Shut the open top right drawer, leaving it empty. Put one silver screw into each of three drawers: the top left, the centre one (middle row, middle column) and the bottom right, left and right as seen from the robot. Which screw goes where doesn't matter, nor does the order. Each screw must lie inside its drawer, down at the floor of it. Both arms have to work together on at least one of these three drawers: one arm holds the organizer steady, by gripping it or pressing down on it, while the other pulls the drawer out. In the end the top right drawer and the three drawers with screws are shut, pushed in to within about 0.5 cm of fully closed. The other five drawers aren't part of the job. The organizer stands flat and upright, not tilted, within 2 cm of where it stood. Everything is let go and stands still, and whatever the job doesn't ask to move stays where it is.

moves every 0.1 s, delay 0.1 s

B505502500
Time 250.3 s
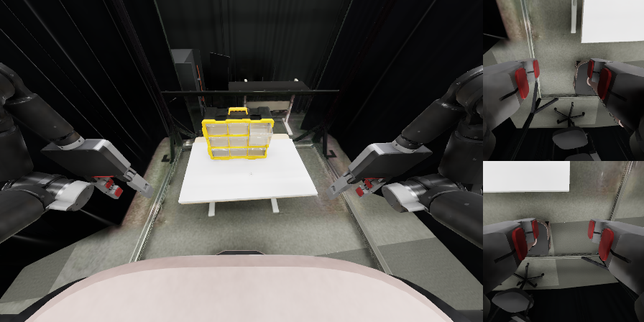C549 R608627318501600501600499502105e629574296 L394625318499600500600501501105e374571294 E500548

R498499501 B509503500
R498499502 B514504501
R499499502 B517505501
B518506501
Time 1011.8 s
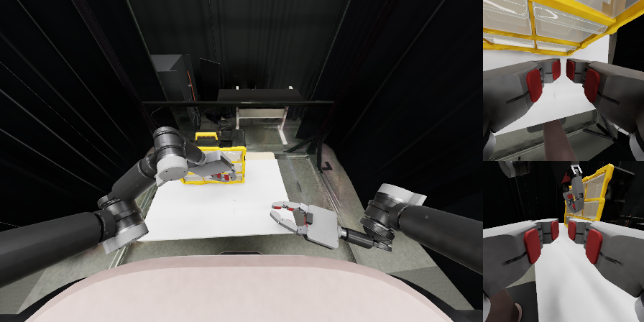C548 R536654312406504534534501594024e598600281 L486648351531590531594467500019e415591289 E500548

Re503497494 Le499497497
Re503497494 Le499497497
Re503498494
Re503498494
Re503498494
Re503498494
Re503498494
Re503498494
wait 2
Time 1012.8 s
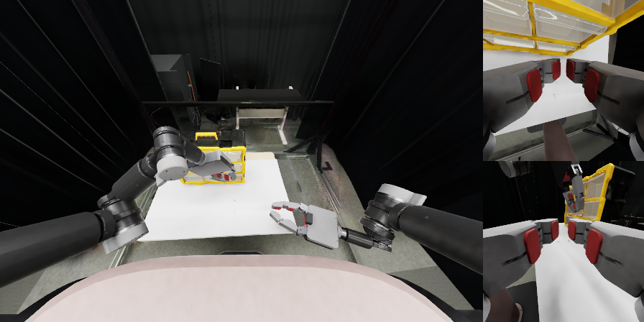C548 R536654311406504534534501594024e598600281 L486648351531590531594467500019e415590289 E500548

hold
hold
hold
hold
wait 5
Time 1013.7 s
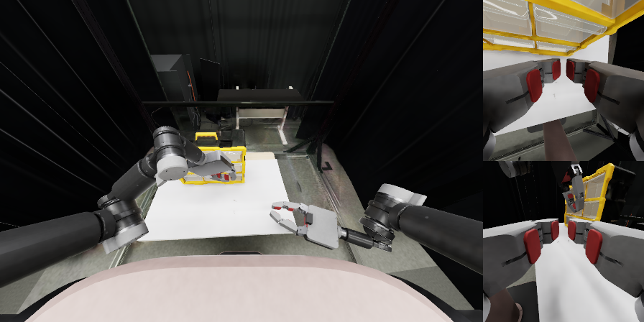C548 R536654311406504534534501594024e598600281 L486648351531590531594467500019e415590289 E500548

hold
hold
hold
hold
hold
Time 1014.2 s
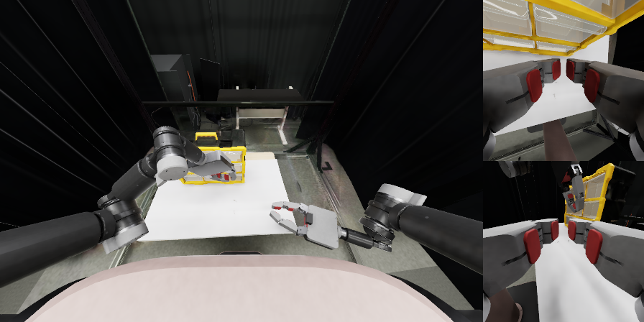C548 R536654311406504534534501594024e598600281 L486648351531590531594467500019e415590289 E500548

hold
hold
hold
hold
hold
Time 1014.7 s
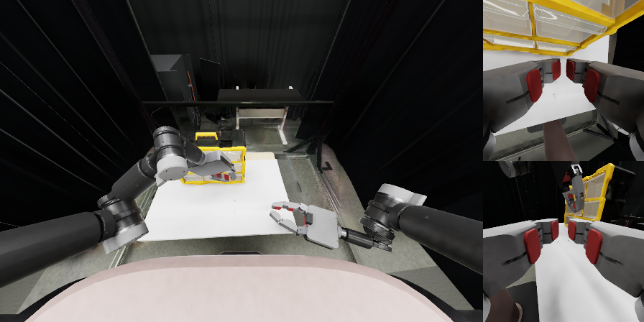C548 R536654311406504534534501594024e598600281 L486648351531590531594467500019e415590289 E500548

hold
hold
hold
hold
hold
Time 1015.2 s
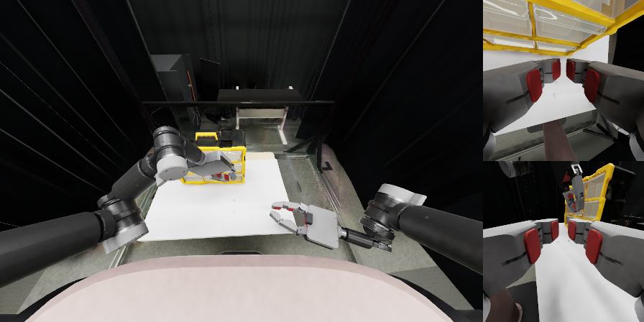C548 R536654311406504534534501594024e598600281 L486648351531590531594467500019e415590289 E500548

hold
hold
hold
hold
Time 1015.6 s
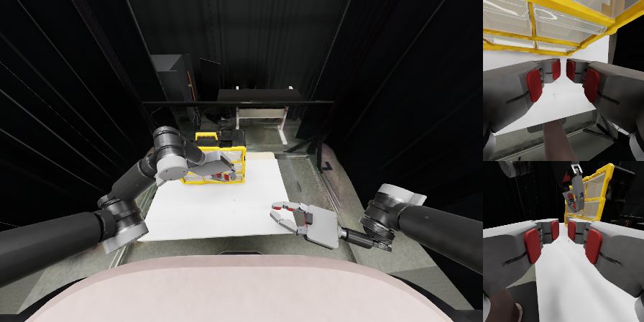C548 R536654311406504534534501594024e598600281 L486648351531590531594467500019e415591289 E500548

hold
L500499500501499499504
L500499499501499497500
L498498498502500493505
L497496498503501490500
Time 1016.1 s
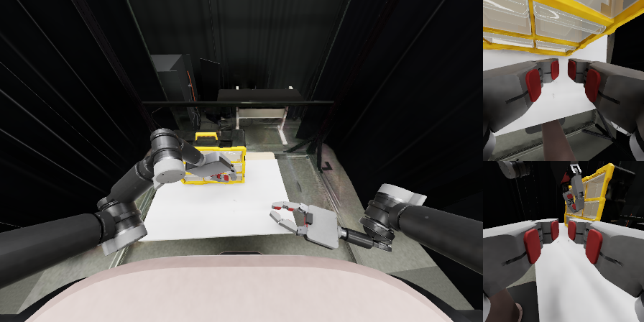C548 R536654311406504534534501594023e598600281 L486647350536587533592462500026e411595287 E500548

L495496498503500488505
L495495498503500486500
L495495497504500485505
L494495497504500485500e476530465
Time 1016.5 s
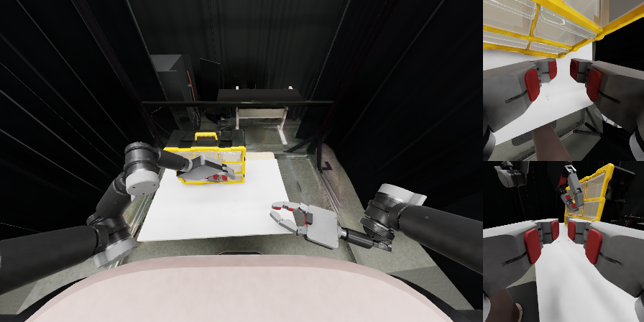C548 R536654311406504534534501594024e598600281 L485645350551578537584446496033e402604280 E500548

L494496497503500485505
L495496498503500485500
L494497498503500486500
L494497499503500487500
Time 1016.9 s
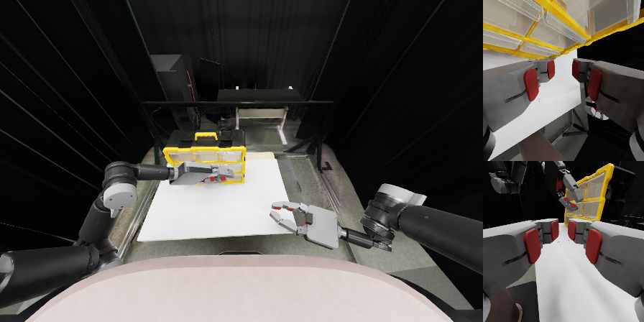C548 R536654311406504534534501594024e598600281 L484642350567562541570429492041e392615265 E500548

L495497499503499488508
L495497499503499488508
L496497499503500489506
L495498500502500489500
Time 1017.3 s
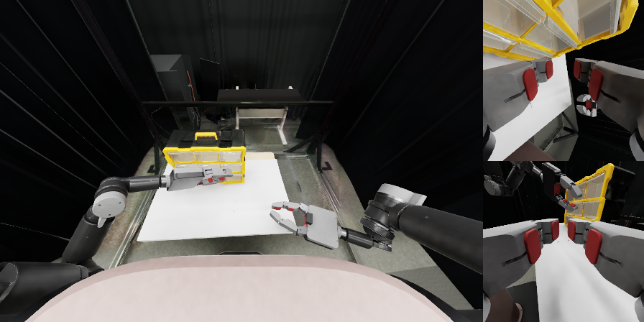C548 R536654311406504534534501594024e598600281 L483639349577545544556418487050e386620253 E500548

L496498500502500490505
L496498500502500491500
L497497500502500491500
L496497501502500491500
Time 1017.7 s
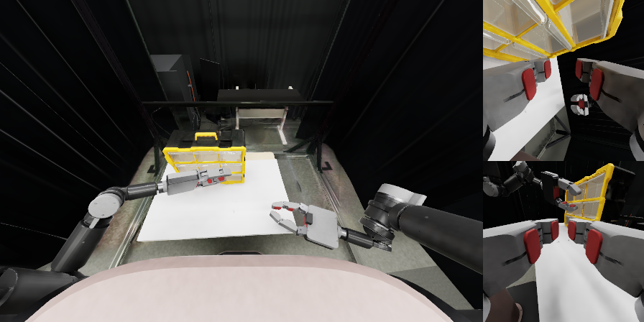C548 R536654311406504534534501594024e598600281 L482638349584531545543411483057e382620246 E500548

L496498501501500491500
L497498501501499492500
L497497501502499492500
L497497500502500492500
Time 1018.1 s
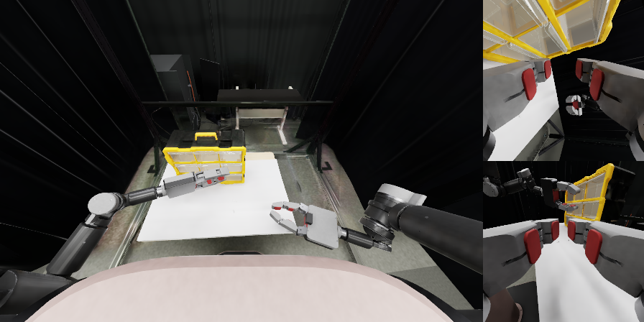C548 R536654311406504534534501594024e598600281 L481637349587519546531407480057e381620243 E500548

L497497501501500493500
L498497502501500494500
L499498502501500496500
L499498501500500497500
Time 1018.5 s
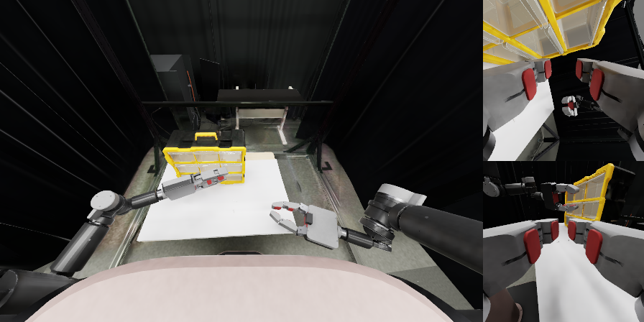C548 R536654311406504534534501594024e598600281 L480636349588510546523405478057e382620242 E500548

hold
hold
hold
hold
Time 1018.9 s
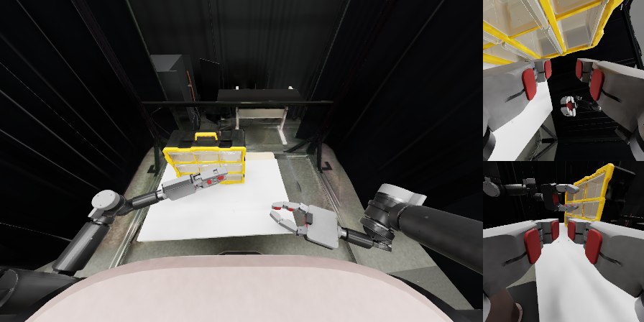C548 R536654311406504534534501594024e598600281 L480636350589508546521405478057e382620243 E500548

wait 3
B500505500
B500510500
B500515500
B500518500
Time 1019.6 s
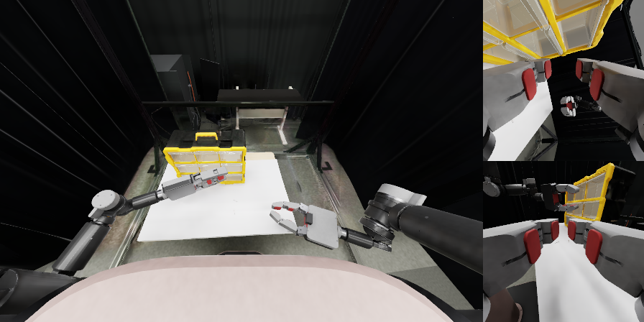C548 R535654311406504534534501594024e598600281 L480636350589508546521405478057e382620243 E500548

B500519500
B500519500
B500519500
B500519500
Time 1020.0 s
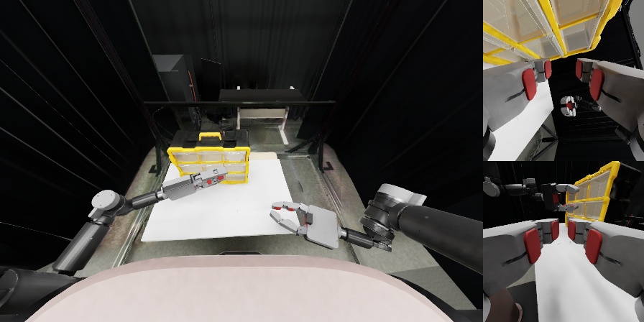C549 R532655310407504536536501593025e594602279 L476637350589508544520405477057e377622244 E500548

B500519500
B500519500
B500519500
B500519500
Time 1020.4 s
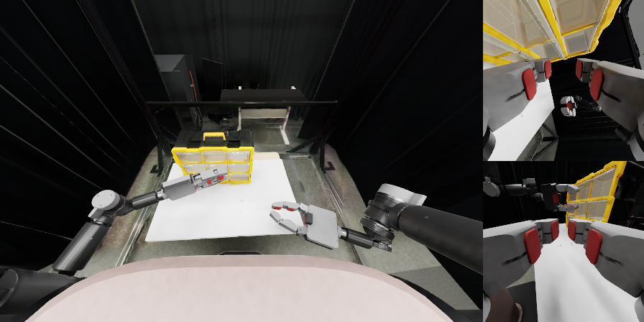C549 R535655311406504534534501594024e598601280 L479636348588508546521405478057e382621241 E500548

B499519500
B499520500
B499520500
B499520500
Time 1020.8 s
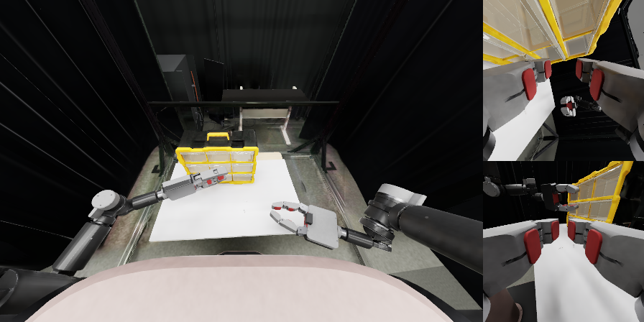C549 R538654308406504534534501594024e600600278 L482636347588508546521405478057e385621240 E500548

B500519500
B500519500
B499519500
B499519500
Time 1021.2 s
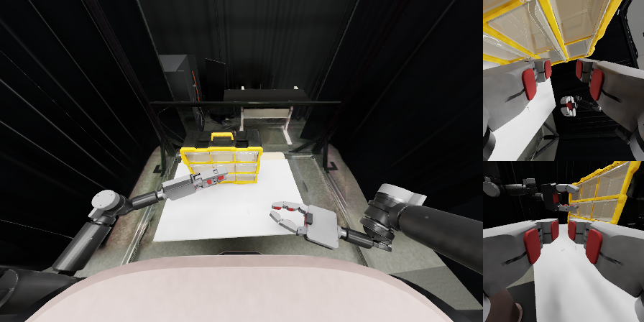C547 R537652315406504534535501594024e600598284 L482633353589508545520405478057e384618246 E500548

B499519500
B499519500
B500514500
B500509500
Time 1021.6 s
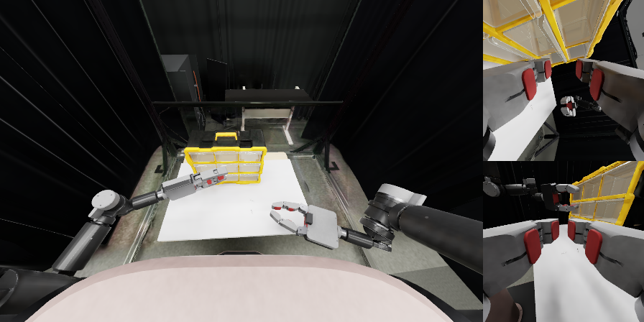C549 R539655310406504535535501594024e601601279 L484636349589508545520405477057e385621243 E500548

hold
hold
hold
hold
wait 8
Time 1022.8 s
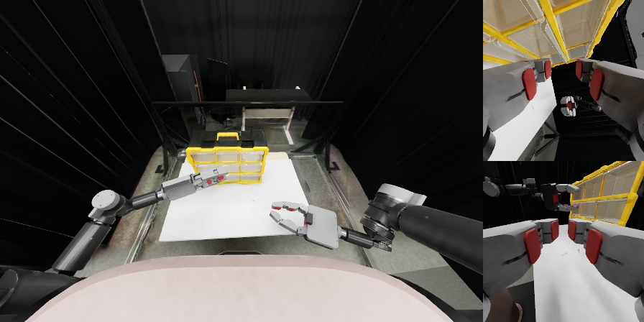C549 R535657312406504534534501594024e598603281 L479638350589508546521405478057e382623244 E500548

hold
hold
hold
hold
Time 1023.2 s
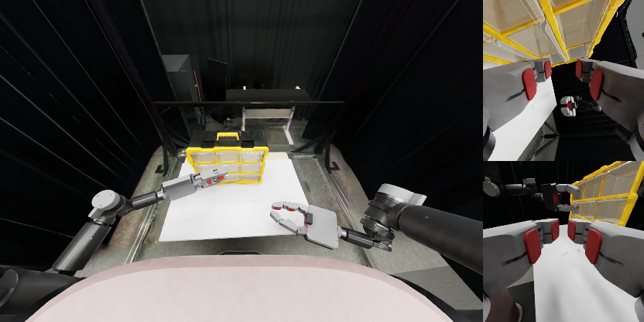C549 R535657312406504534534501594024e598603281 L479638350589508546521405478057e382623244 E500548

hold
hold
hold
hold
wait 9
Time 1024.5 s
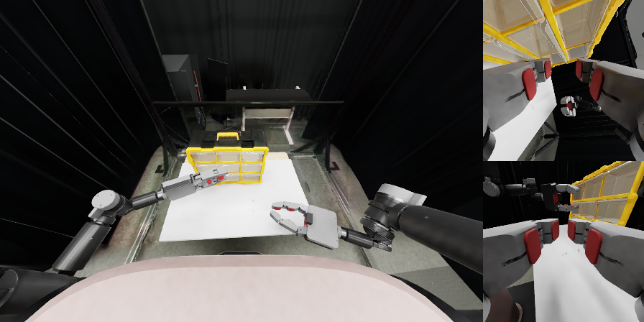C549 R535657312406504534534501594024e598603281 L479638350589508546521405478057e382623244 E500548

hold
hold
hold
hold
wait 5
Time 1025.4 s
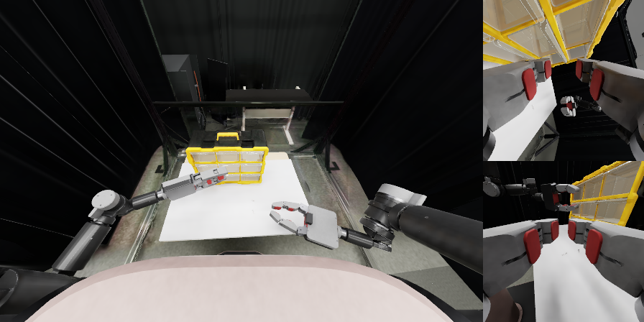C549 R535657312406504534534501594024e598603281 L479638350589508546521405478057e382623244 E500548

hold
hold
hold
hold
